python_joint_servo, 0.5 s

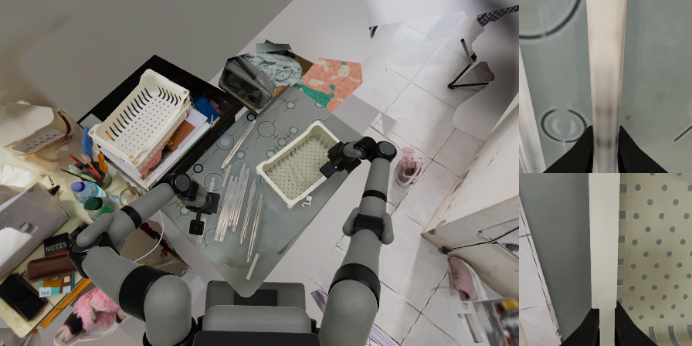R joints -38 13 11 -41 -73 -62 -81, 532 -268 56, -6 17 -98, 74 67 7, 9. L joints -42 49 -61 -95 -73 -51 -45, 384 179 22, 5 -1 -100, 13 99 -1, 16. Camera 47 6 1154, 39 -1 -92, 2 -100 2
right.servo_j([-0.662, 0.233, 0.196, -0.724, -1.281, -1.079, -1.420])
right.gripper.move(0.009)
left.servo_j([-0.725, 0.863, -1.063, -1.662, -1.266, -0.888, -0.786])
left.gripper.move(0.016)

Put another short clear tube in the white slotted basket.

right.gripper.move(0.005)
left.servo_j([-0.711, 0.897, -1.040, -1.615, -1.131, -0.761, -0.855])
left.gripper.move(0.013)
